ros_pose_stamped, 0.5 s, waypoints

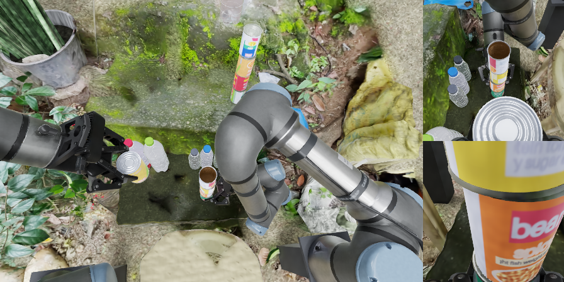R 281 -39 57, -6 82 -57, 100 8 1, 53. L 281 144 444, 1 -57 -82, -100 0 -1, 55. Camera 106 1 913, 43 -9 -90, -11 -99 5
right_pose: {position: {x: 0.2811, y: -0.0390, z: 0.0567}, orientation: {x: -0.599, y: -0.653, z: -0.315, w: 0.338}}
right_gripper: {position: 0.0533}
left_pose: {position: {x: 0.2812, y: 0.1439, z: 0.4436}, orientation: {x: 0.675, y: -0.674, z: 0.214, w: 0.209}}
left_gripper: {position: 0.0545}

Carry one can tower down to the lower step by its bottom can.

right_pose: {position: {x: 0.2813, y: -0.0389, z: 0.0516}, orientation: {x: -0.598, y: -0.654, z: -0.316, w: 0.339}}
right_gripper: {position: 0.0403}
left_pose: {position: {x: 0.2811, y: 0.1438, z: 0.4434}, orientation: {x: 0.675, y: -0.675, z: 0.214, w: 0.209}}
left_gripper: {position: 0.0396}
